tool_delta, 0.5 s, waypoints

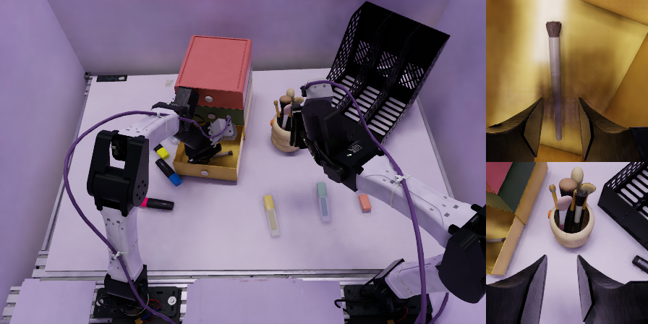R 121 720 552, -17 40 90, 99 5 16, 33. L -134 915 589, 48 87 13, 20 3 -98, 38. Camera 942, -2 85 53, 100 3 0

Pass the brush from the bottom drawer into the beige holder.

R500501500500499500501 L497497510501501501462
